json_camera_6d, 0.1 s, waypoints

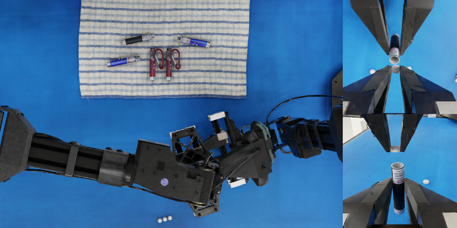R 40 94 802, -96 29 1, -29 -96 -1, 11. L 37 98 754, -2 -1 100, 29 96 2, 7. Camera 860, 1 0 -100
{"right": {"position": [0.040, 0.094, 0.802], "rotation": [-0.011, 0.014, -1.000, -0.292, -0.956, -0.011], "gripper": 0.011}, "left": {"position": [0.037, 0.098, 0.754], "rotation": [0.958, -0.287, 0.020, 0.287, 0.958, 0.016], "gripper": 0.007}}

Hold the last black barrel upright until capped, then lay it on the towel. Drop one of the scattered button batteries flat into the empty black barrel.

{"right": {"position": [0.040, 0.095, 0.802], "rotation": [-0.003, 0.018, -1.000, -0.291, -0.957, -0.016], "gripper": 0.000}, "left": {"position": [0.037, 0.097, 0.757], "rotation": [0.959, -0.284, 0.017, 0.284, 0.959, 0.015], "gripper": 0.004}}
